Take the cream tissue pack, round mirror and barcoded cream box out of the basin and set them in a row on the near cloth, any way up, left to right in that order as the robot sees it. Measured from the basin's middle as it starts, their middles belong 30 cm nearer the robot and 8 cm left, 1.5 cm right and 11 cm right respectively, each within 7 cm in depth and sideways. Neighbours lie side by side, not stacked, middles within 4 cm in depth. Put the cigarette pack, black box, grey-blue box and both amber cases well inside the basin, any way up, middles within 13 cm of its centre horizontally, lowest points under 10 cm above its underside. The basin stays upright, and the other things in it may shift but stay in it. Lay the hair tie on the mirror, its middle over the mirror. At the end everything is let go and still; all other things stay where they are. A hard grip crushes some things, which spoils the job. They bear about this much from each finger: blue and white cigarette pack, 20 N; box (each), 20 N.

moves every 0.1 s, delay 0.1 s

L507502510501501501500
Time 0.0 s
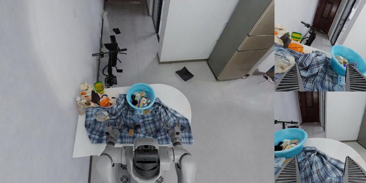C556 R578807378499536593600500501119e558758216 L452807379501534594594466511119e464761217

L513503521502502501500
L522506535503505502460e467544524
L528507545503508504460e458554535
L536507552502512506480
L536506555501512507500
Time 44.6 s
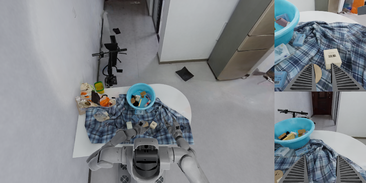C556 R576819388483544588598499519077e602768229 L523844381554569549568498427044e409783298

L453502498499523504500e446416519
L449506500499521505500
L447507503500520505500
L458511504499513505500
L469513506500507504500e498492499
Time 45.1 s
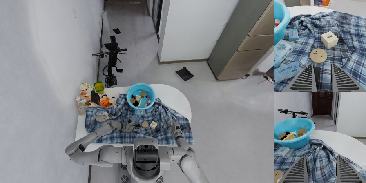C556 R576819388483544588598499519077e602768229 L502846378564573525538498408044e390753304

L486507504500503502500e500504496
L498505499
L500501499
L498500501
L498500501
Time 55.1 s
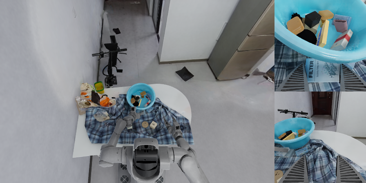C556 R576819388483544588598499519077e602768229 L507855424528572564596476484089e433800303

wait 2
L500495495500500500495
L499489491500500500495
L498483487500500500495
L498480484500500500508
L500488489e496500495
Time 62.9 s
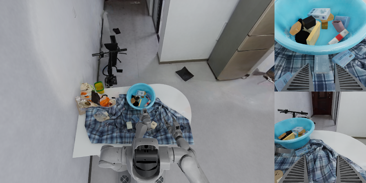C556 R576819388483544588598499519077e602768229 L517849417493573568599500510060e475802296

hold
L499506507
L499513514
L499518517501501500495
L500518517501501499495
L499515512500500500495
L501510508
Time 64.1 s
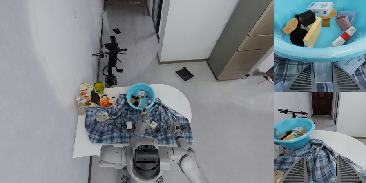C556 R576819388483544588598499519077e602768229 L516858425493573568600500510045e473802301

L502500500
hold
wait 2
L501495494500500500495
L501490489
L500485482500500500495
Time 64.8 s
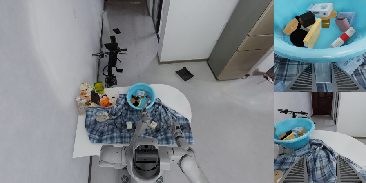C556 R576819388483544588598499519077e602768229 L516855424493572569599500510042e473802300

L500482478500501500495
L500489485499501500495
L499498494499500500508e506499492
L499501498e505499495
L499502498
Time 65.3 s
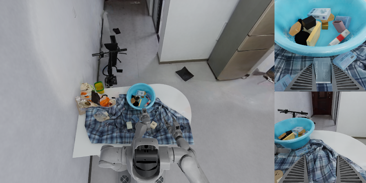C556 R576819388483544588598499519077e602768229 L517851419494572569600500509042e475803294

L498501499
L498501499
hold
L499492490503501500500
L500484481506503500500
L500479474508505500500
L498475471510506501500
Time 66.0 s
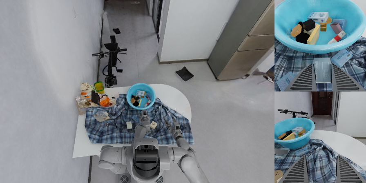C556 R576819388483544588598499519077e602768229 L518844412497567574600499505042e470803287

L499469469511509501500e469501459
L500466468510511500500e465498460
L505456477508514499500
L508447489508518499500
L512458521506520499500
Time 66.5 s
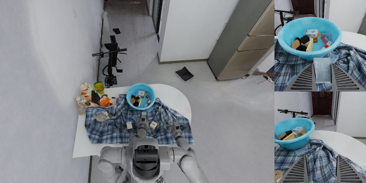C556 R576819388483544588598499519077e602768229 L520823401516554583598498482042e454804281

L513472549504520500500
L513485564501520501500
L512497567498519502500
L509507564496517505500
L506513560495515506500
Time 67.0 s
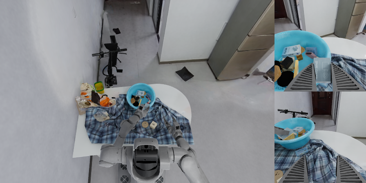C556 R576819388483544588598499519077e602768229 L527821427543556571586498449042e442799311

L502520552493512507500
L501523546493510508500e485456566
L500523532494506506500e490464547
L494522524496502505500
L497518512498501503500
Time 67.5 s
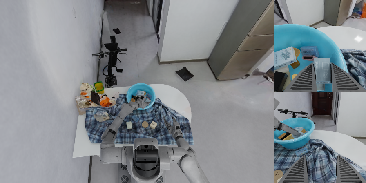C556 R576819388483544588598499519077e602768229 L529835444546570555577500437042e435784338

L499513507
L499507504500500500514
L500502501500500500514e494495503
L500499501501500500509e495495503
L498498504
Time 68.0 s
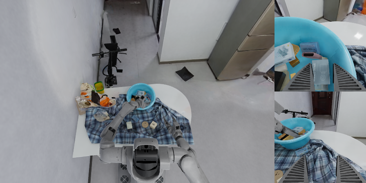C556 R576819388483544588598499519077e602768229 L529839445545570555577500436054e434782341

L500499502
L501499501
hold
hold
hold
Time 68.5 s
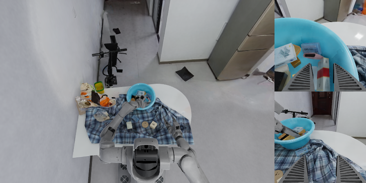C556 R576819388483544588598499519077e602768229 L529838445545570555577500436055e433781341

hold
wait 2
L497488496
L494477493
L491472490503498498500
L491471488505497496500
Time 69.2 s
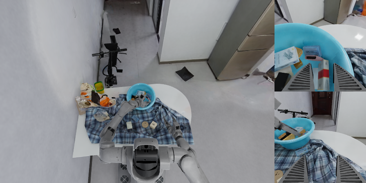C556 R576819388483544588598499519077e602768229 L526829444546568558578501438055e432783338

L490470481506494494505e489518470
L487465478508491493505e492522463
L482459472509488494500
L481454466509485493500
L480458457508483494500
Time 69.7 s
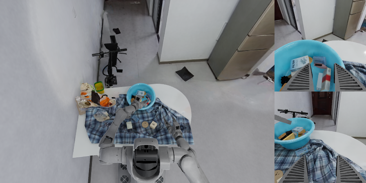C556 R576819388483544588598499519077e602768229 L517807435539552576589501454059e433793320

L476462454506482495500e521523452
L466477452504480497500e522519446
L458489452503478499500
L458515457501478499500
L455534466499478498500
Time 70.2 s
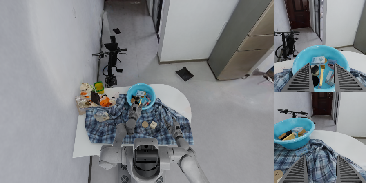C556 R576819388483544588598499519077e602768229 L500796414509542590599500490059e443803295

L456552481496478500500e505500446
L461559492494479500500e524502460
L469563503491480498500
L471562511490480497500
L474551517490483497500e549504507
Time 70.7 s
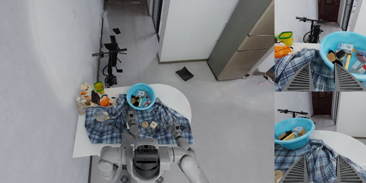C556 R576819388483544588598499519077e602768229 L479824412477552582596500527059e450804280

L480541519491486497500e550501513
L489533516491490496500
L492527515492493496500
L492521514494495496500
L493519513494495497500e528495515
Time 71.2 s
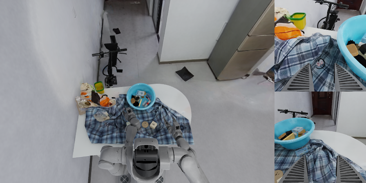C556 R576819388483544588598499519077e602768229 L470840420466564569590500544059e467804288

L494519513494496498500e528494516
L499519512494497496500
L495518513495497497500
L495517514495498497500
L499510509497499498500
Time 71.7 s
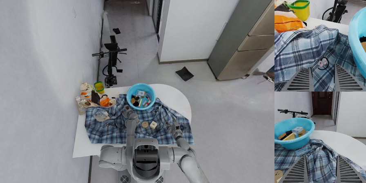C556 R576819388483544588598499519077e602768229 L466850426464572560586500551059e475803296

L502502504
L502501500
hold
hold
L500505501504499502500
L499508503508497505500
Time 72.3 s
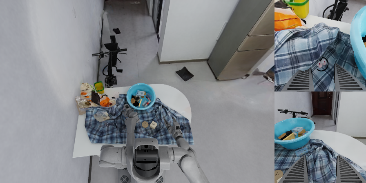C556 R576819388483544588598499519077e602768229 L467850428464570561586499551059e475802298

L495515503510494508500
L495517504512494509500
L493517506508496506500
L490517508504498503500
L491509510
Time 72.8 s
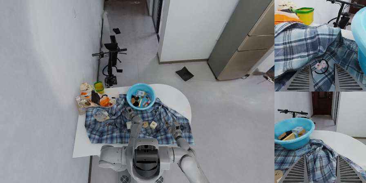C556 R576819388483544588598499519077e602768229 L465857432453556568582500557059e471803295

L493505509
L494503507500500501496
L495503506
L497501504501500500493
L498501502501500500493
